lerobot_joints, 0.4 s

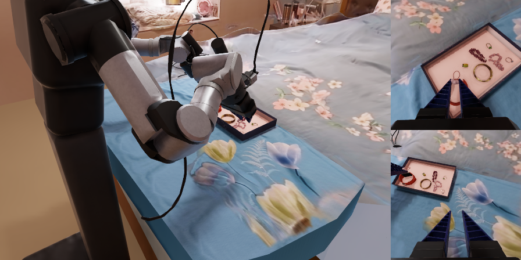R joints -18 -50 15 -122 -38 73 -65, 433 -240 152, 60 16 -78, 26 -96 0, 29. L joints -48 22 -32 -66 33 51 88, 564 56 64, 56 -32 -76, -55 -84 -5, 20. Camera -190 -859 695, 47 68 -56, 83 -56 0
{"right_j1.pos": -18.2, "right_j2.pos": -50.2, "right_j3.pos": 15.2, "right_j4.pos": -122.0, "right_j5.pos": -37.9, "right_j6.pos": 73.2, "right_j7.pos": -64.7, "right_grip.pos": 28, "left_j1.pos": -48.2, "left_j2.pos": 21.6, "left_j3.pos": -32.3, "left_j4.pos": -66.5, "left_j5.pos": 33.4, "left_j6.pos": 50.6, "left_j7.pos": 88.3, "left_grip.pos": 20}

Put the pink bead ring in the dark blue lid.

{"right_j1.pos": -18.2, "right_j2.pos": -50.2, "right_j3.pos": 15.2, "right_j4.pos": -122.0, "right_j5.pos": -37.9, "right_j6.pos": 73.2, "right_j7.pos": -64.7, "right_grip.pos": 28, "left_j1.pos": -52.8, "left_j2.pos": 11.1, "left_j3.pos": -28.7, "left_j4.pos": -42.9, "left_j5.pos": 22.1, "left_j6.pos": 34.2, "left_j7.pos": 77.8, "left_grip.pos": 8}
